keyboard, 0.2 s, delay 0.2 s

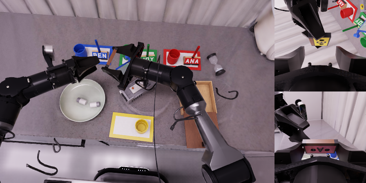R -78 485 290, -92 15 37, 37 -3 93, 72. L -131 475 268, 84 21 50, -32 93 15, 61. Camera 762, 1 94 35, 100 -1 0

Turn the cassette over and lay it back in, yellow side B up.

R> x40 L> x1
